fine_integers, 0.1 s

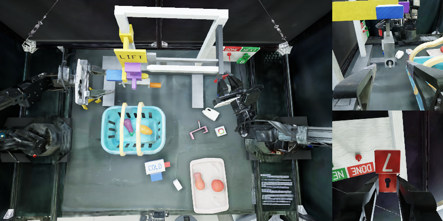R 223 -236 205, 95 31 -7, -30 95 14, 23. L 191 171 230, -1 -100 0, -100 1 1, 49. Camera 1 -1 899, 14 -3 -99, 0 -100 3
22266,-23587,20516,-1441,16416,3451,2319,19148,17121,22967,12047,-12132,11944,4869

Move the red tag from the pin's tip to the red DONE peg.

24489,-26509,18898,-200,16645,595,0,19212,16932,23272,11938,-12195,12006,4954
